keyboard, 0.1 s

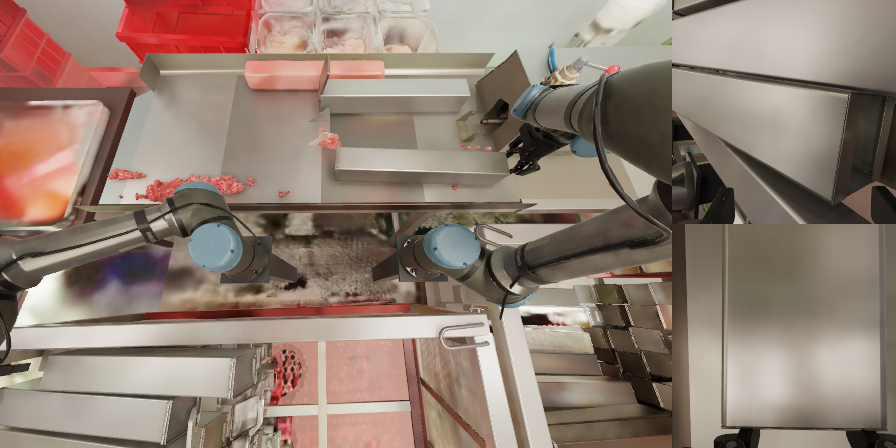R 620 691 440, -19 98 0, 3 0 100, 60. L -869 702 -201, 83 56 3, -55 82 -15, 87. Camera 768, 1 95 30, 100 -1 0

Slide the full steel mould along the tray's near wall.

R> d1
